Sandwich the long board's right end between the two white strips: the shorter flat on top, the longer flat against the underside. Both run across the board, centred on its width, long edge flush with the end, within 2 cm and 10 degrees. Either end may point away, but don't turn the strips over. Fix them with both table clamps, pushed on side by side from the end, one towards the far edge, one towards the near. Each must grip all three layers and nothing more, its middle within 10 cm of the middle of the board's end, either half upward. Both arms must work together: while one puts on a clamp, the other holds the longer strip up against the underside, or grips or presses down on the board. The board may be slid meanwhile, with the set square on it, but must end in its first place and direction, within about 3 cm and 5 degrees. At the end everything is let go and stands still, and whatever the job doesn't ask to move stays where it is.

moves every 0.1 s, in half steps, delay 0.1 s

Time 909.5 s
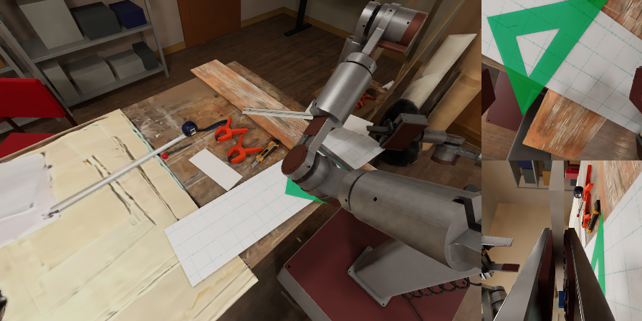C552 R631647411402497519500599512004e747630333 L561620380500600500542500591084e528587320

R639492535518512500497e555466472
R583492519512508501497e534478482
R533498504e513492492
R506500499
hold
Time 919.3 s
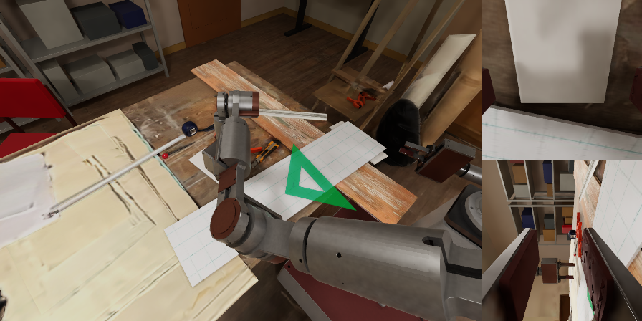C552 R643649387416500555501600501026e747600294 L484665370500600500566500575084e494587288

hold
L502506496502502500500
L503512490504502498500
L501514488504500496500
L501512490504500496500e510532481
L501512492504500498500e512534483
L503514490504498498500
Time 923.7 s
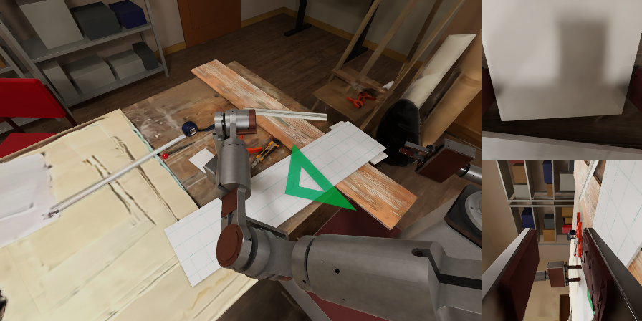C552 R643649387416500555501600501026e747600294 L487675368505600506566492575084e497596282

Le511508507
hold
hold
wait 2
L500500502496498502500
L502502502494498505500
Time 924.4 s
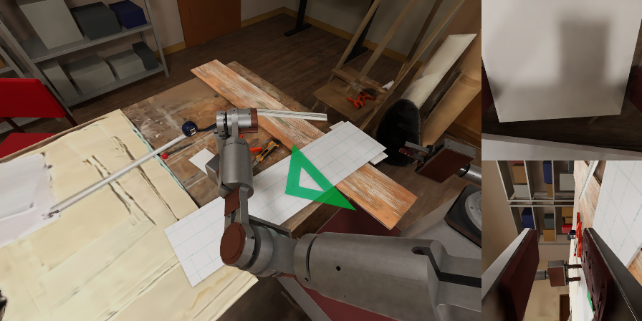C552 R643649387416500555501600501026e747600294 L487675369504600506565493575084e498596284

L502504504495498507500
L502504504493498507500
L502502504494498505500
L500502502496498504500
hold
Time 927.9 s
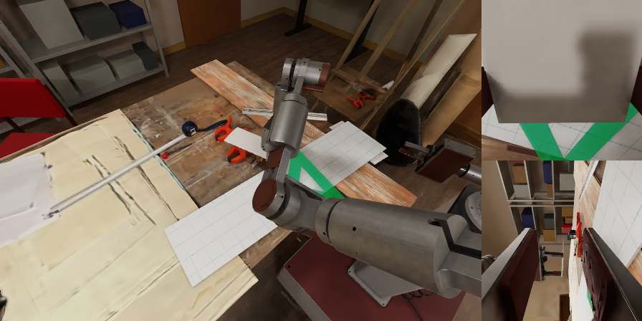C552 R643649387416500555501600501026e747600294 L537645381501600498549501587083e517594307

L617436503502488502490e553500542
L599442499502492502490e550498537
L578450497502494502490e542496530
L558462496502494502490e530496521
L534478496e517498512
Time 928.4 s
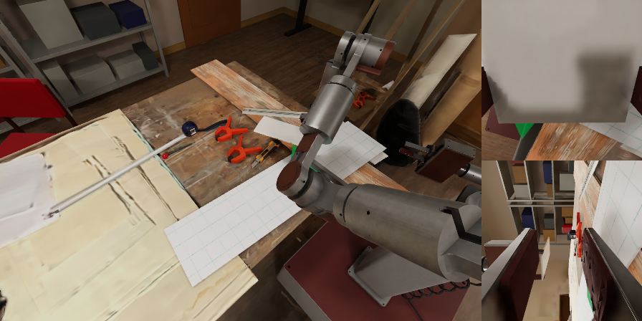C552 R643649387416500555501600501026e747600294 L558632381500600500542500591083e526594315

L512492499e507500505
hold
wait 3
R490496501500496502500e501508506
R466488502501488506500e498524518
R438476503501480510500e494544535
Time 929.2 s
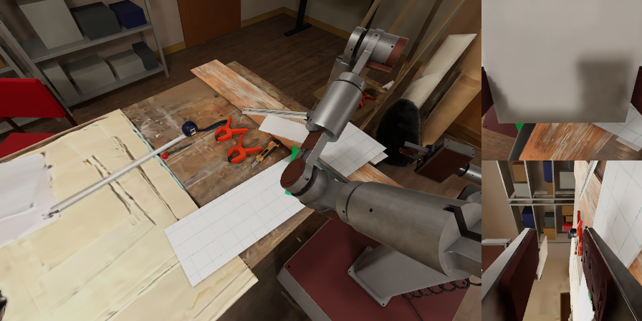C552 R640648387414499551499600500026e747604297 L559632381500600500542500591083e528594316

R416468501503472510500e490560551
R406466502505468508500e485570564
R408470502505468506500e482572570
R416474503506470503500e478566573
R428480504506474499500e478558569
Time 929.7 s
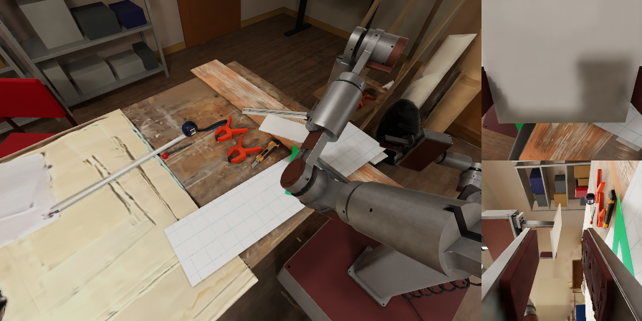C552 R615640387403492524492600500026e743619311 L559632381500600500542500591083e528594316

R446486506504480498500e482542556
R468492506504488498500e488526536
R488498503e496510515
hold
hold
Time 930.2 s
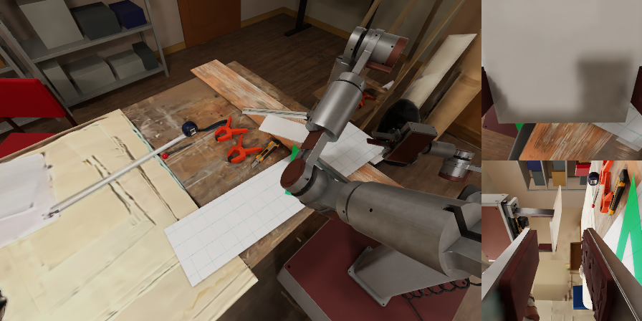C552 R609639388402493517493600501026e739626320 L559632381500600500542500591083e528594316

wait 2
R488498497e492504501
R457494493498494498500e474514515
R422492487498488496500e451528534
R394484486500486496500e433536548
R380476485501484494500e422536557
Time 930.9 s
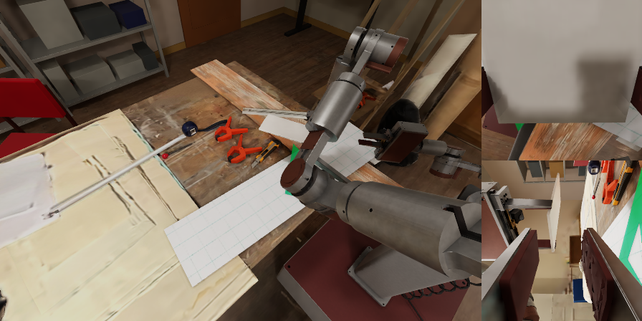C552 R594637385401495509495600498026e732629325 L559632381500600500542500591083e528594316

R382472489503486494500e420532561
R394470492506490495500e426524557
R417472495506494495500e441516545
R449480498e463508528
R480490500e485504512
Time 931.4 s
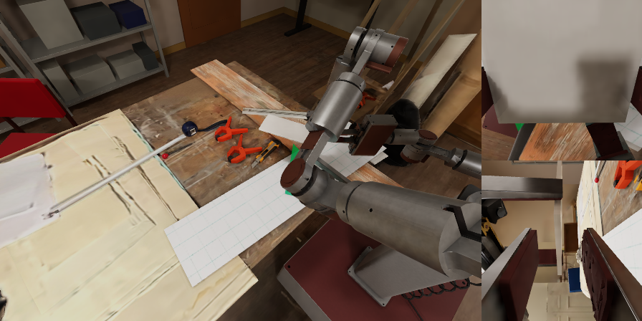C552 R571630383400500501500600501026e716635337 L559632381500600500542500591083e528594316

R496498498
hold
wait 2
R488502501500500500495
R478504500500500500495
R482502500e497508525
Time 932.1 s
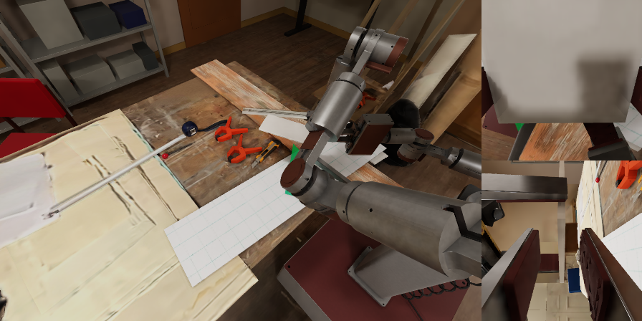C552 R568631383400500501500600500022e714636339 L559632381500600500542500591083e528594316

R484500500500500500495e502510532
R482502500500500500495
R488500501500500500481
R496500500500500500482
hold
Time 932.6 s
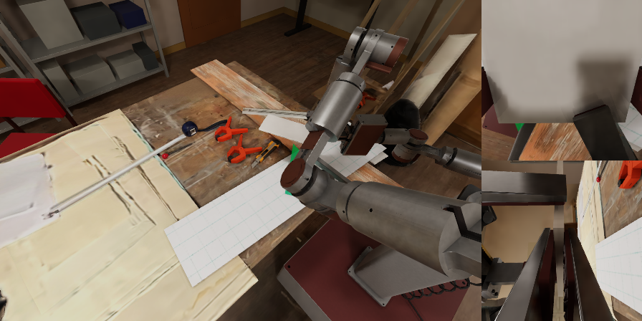C552 R565631383400500501500600500004e712637342 L559632381500600500542500591083e528594316

hold
hold
L500500500500498500514
hold
hold
hold
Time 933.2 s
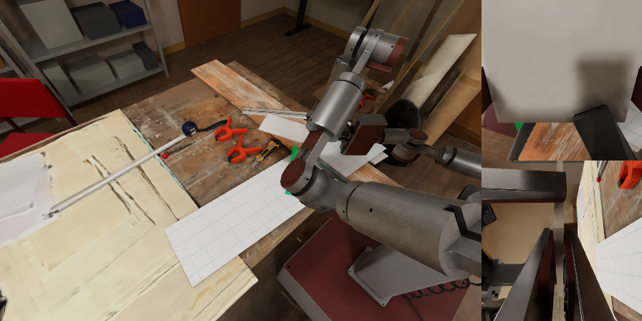C552 R565631383400500501500600500004e712637343 L559632381500600500542500591085e528594316

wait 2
L500490500
L500482500
Re511508523 L502482500
Re513510529 L500484500
L500484500
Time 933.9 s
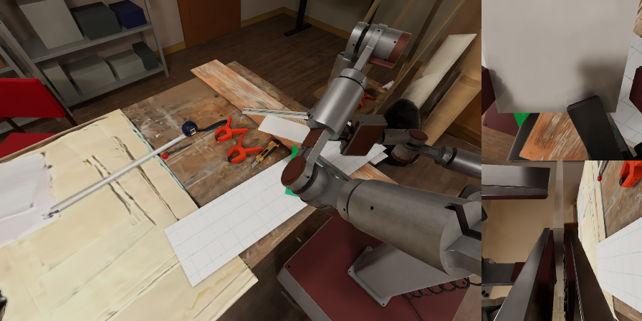C552 R565631383400500501500600500004e713638344 L559628380500600500541500591084e528592317

L500484500
L500486500
L500488500
Re511508525 L500490500
Re511508525 L500490500
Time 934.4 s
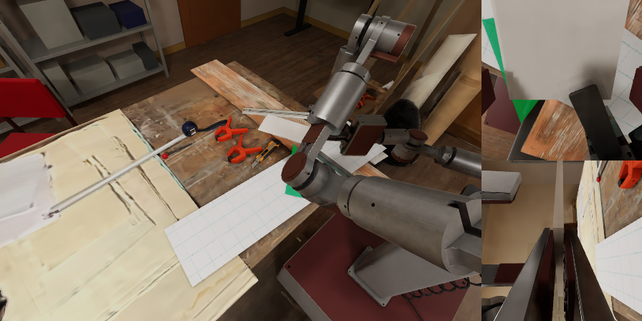C552 R564631382400500501500600500004e714638346 L559625380500600500541500591084e528591318

L500490500
L500492500
L500492500
L500494500
Re508504519 L500494500
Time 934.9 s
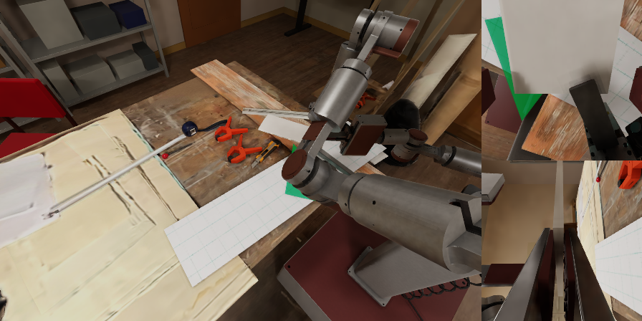C552 R564631383400500501500600500004e715639348 L559623380500600500541500591084e528590319

Re508504519 L500494500
L500494500
L500496500
L500496500
L500494500
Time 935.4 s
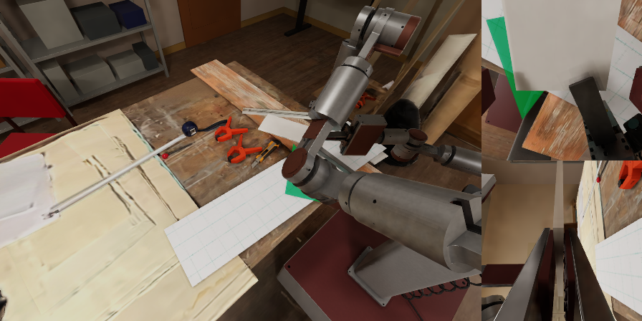C552 R564631383400500501500600500004e716639350 L559622380500600500541500591084e528589319

L500494500e490488501
L500496500e490488501
L500496500
Re506502513 L500496500
Re506504515 L500494500
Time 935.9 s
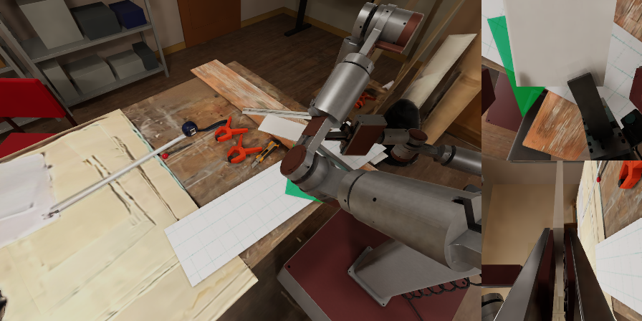C552 R564631383400500501500600500004e716639351 L560620380500600500542500591084e527587320

L500496502
hold
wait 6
R508504499e506500495
R526512499494502501497e521496475
R552526500486506502497e540490447
